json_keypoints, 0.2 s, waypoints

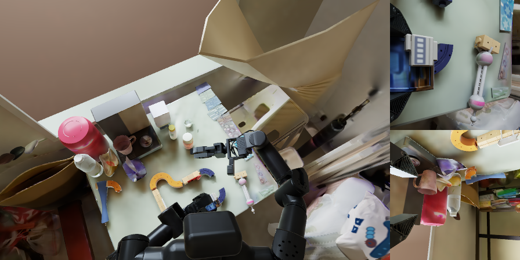R 466 50 307, -1 96 -29, -3 29 96, 56. L 260 -48 70, 31 -57 -77, -88 -48 0, 77. Camera 64 28 1450, 42 1 -91, 0 -100 -1
{"right": {"points": [467.0, -65.4, 341.6, 467.0, 38.5, 270.4, 465.1, 60.5, 343.5]}, "left": {"points": [223.1, 20.2, 161.5, 217.3, -70.9, 69.7, 302.5, -24.4, 69.5]}}

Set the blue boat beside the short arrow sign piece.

{"right": {"points": [467.0, -65.4, 341.6, 467.1, 38.3, 269.8, 465.1, 60.7, 344.0]}, "left": {"points": [223.0, 19.9, 152.3, 235.4, -61.3, 60.4, 284.7, -34.3, 60.4]}}
